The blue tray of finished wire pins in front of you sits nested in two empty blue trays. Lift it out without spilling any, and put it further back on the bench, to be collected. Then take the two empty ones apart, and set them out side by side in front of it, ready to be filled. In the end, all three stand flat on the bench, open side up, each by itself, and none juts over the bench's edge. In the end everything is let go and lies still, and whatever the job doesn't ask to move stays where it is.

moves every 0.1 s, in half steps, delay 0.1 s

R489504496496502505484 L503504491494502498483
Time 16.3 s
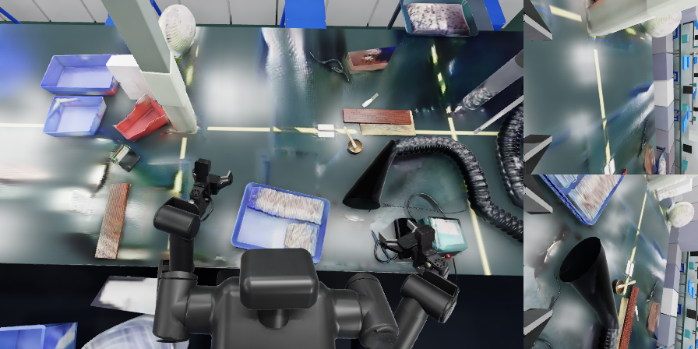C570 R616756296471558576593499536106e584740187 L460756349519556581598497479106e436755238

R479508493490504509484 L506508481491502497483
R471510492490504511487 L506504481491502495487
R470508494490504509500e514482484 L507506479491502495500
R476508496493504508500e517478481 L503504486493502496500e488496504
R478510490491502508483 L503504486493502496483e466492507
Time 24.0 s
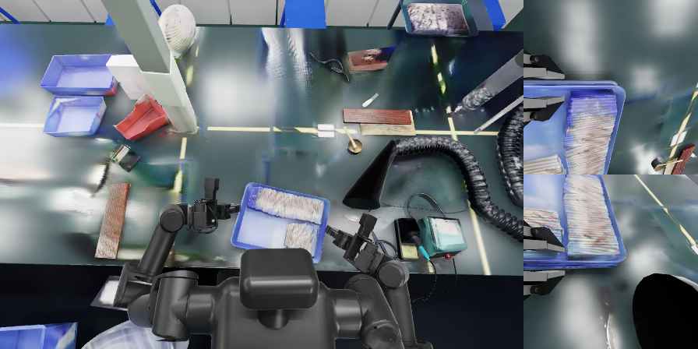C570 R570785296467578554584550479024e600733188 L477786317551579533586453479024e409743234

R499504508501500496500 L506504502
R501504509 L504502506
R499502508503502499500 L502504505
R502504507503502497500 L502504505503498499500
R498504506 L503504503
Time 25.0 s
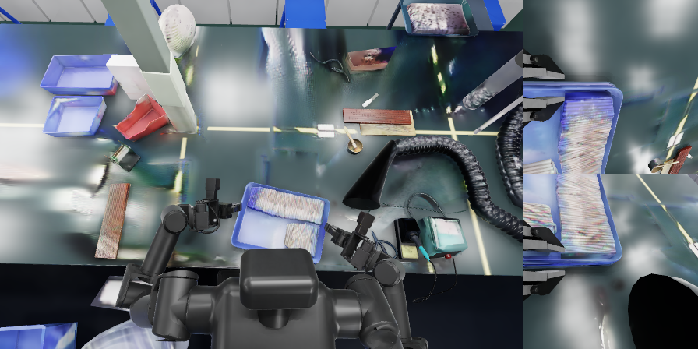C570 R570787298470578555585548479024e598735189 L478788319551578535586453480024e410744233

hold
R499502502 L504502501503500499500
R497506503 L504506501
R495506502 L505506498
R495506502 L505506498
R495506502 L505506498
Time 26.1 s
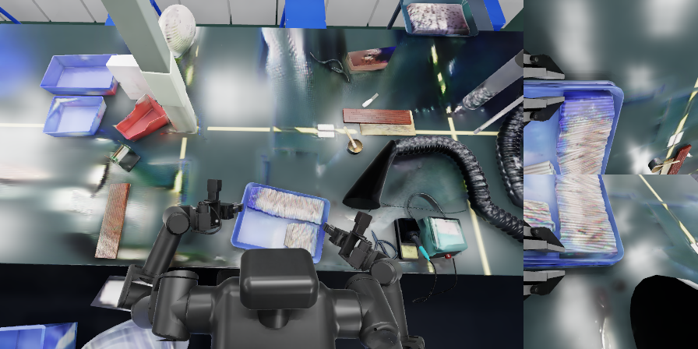C570 R569790299470578555586547479024e597736190 L479790319552578536586453479024e411745233

R496506501 L503508497
R495506502 L505508498
R497504503 L504506499
R497502501501500498476 L503504499500500500476
R500500500501500498476 L500502500500500500476
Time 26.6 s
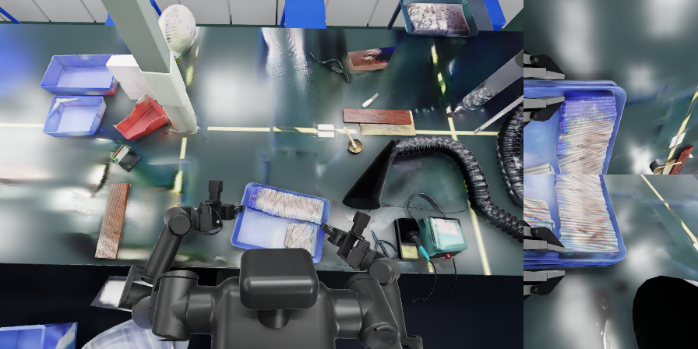C570 R568791299471578555586547479019e597736190 L480792319552578536586453479018e412745232

R498500499500500500487 L501500498500500500487
hold
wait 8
R502490501 L500492500
R502482501 L500482500
R501462503 L499462504
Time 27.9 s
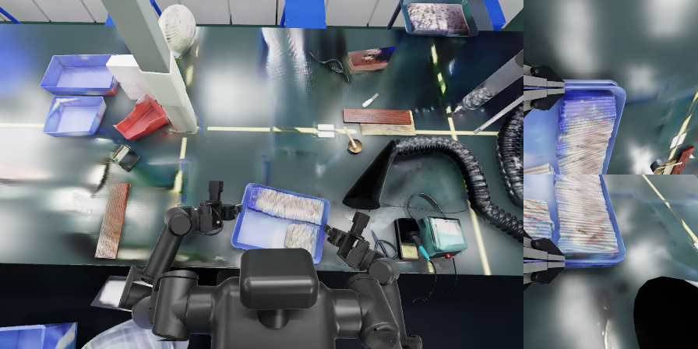C570 R567791299471579554586547478002e597736190 L480791318551578535586453480002e412745232

R502446505 L500446506
R502460507 L501460509
R502484507 L499482508
R501494504 L498494506
R501494504 L498494506
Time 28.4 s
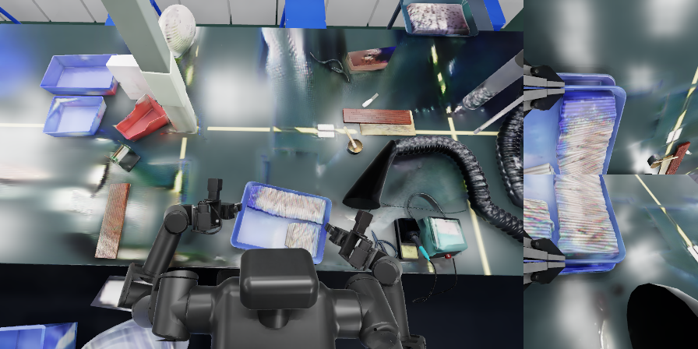C570 R568784299471579554586547478002e598736190 L480785318551578535586453479002e412745233

R501494504 L498494506
R501494504 L498494506
R501496504 L498494506
R501496504 L499496504
L499498504
hold
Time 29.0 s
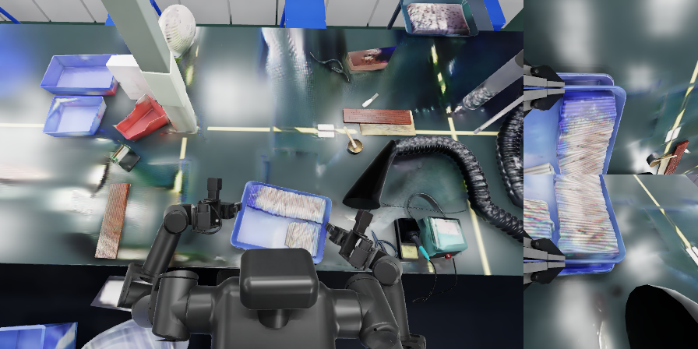C570 R568784299471578555586547479002e598736191 L480784318552578536586453479002e411745234

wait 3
R496500511500498500499 L495500509
R492500523 L492500518
R489502526 L488500521500498500498
R489504526500498500499 L487502521
R488502528 L487502519
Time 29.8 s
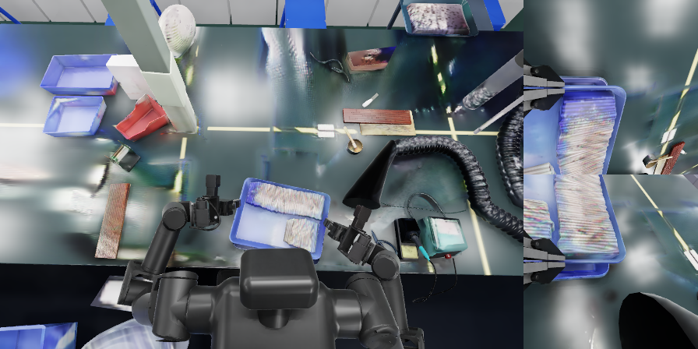C570 R566783304470578555586547480002e599738195 L479784322552577536586452480002e411745236

R488502528500496500499 L488502521499498502498
R490502528 L488502521
R492502523 L490502516
R490502522 L490502516500498500498
R490502524500498500499 L490502518
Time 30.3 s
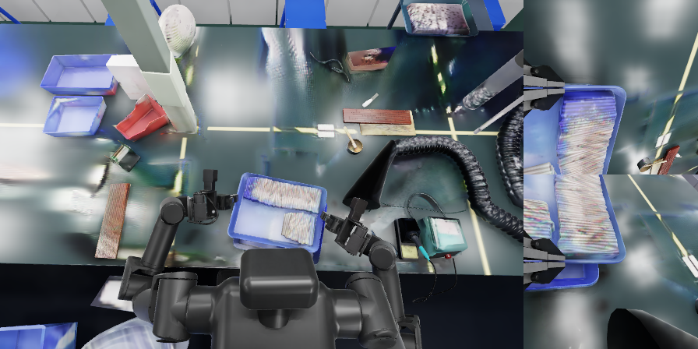C570 R564783310469578555586547481002e600742203 L476784327551577537586453481002e411744240

R488502528 L489502520500498500498
R488502528500496500499 L488502521
R488502528 L489502520499498502498
R488500528 L489502520
R489502526500496500499 L489502520498498499498
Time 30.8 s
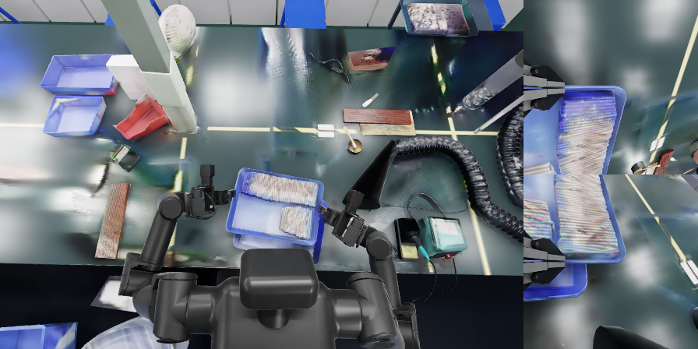C570 R561783317468578554586547483002e600744211 L473784332550577538586453483002e411744243

R490502522 L490502516
R490500522 L490502516499498502498
R490502524 L490504518
R488502528498498499499 L488504521500498500498
R488502528 L487504521
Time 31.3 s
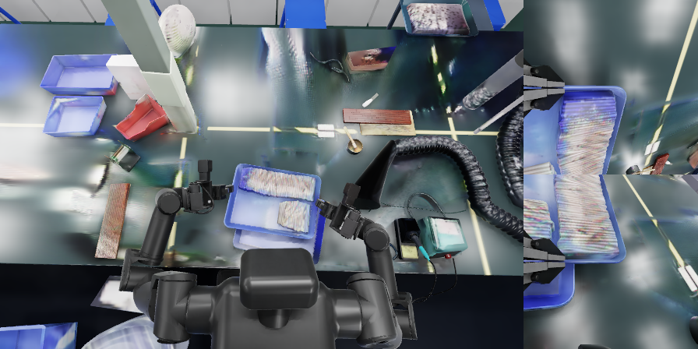C570 R559783323467578554587547484002e600746218 L471784337550577539586452484002e411743247

R488500528500496500499 L487502521499498502498
R488502528 L489502520
R488502528 L489502520499498502498
R490502522 L490502516
R490500522501498498499 L490504516500498500498
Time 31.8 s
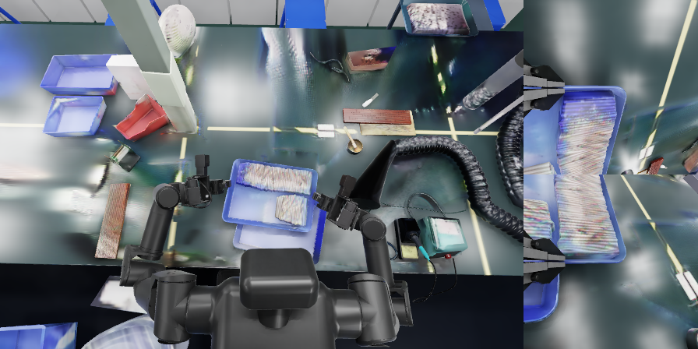C570 R557783330466578553587547486002e599748226 L468784342549578540587453486002e411742251

R489502526 L490504518e492490512
R488502528500496500499 L489502520500498500498e492488516
R488502528 L489502520
R488500528 L488502521499498502498
R488500528 L488502521
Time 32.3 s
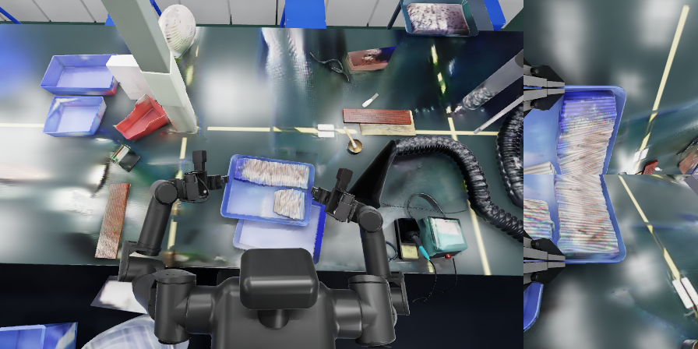C570 R554783337465578553587547487002e598748233 L465784347549577541587452487002e410740254

R488502528500496500499 L488502521499498502498
R490502522 L490504516
R490502522 L490504516498498499498
R489502526 L490504518
R488500528501498498499 L491502520500498500498
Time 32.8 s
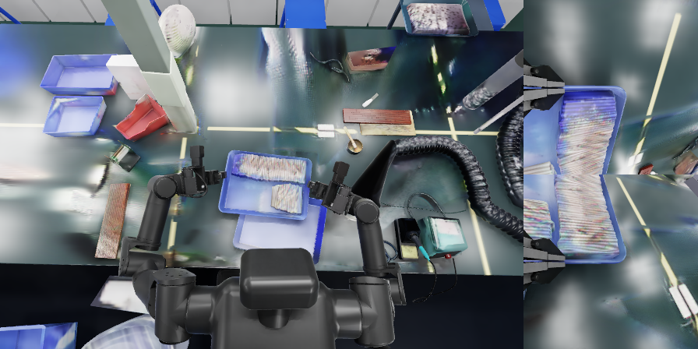C570 R552783343464578552587548489002e596748240 L463784352548577541587452488002e410738258

R490500528 L491502520
R490502528498496499499 L491504520499498502498
R488502528 L491502520
R488500528 L488502521500496500498
R490500524 L490502518
